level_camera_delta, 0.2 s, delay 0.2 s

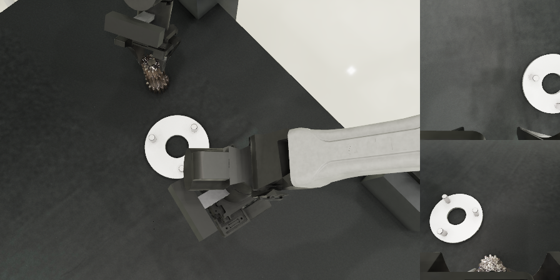R -114 738 307, -24 71 -66, -94 0 34, 40. L 48 722 58, -27 95 -18, -53 1 85, 73. Camera 846, 0 98 20, 100 0 0

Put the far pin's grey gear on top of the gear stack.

R499502499500501500486 L500500500500500500501
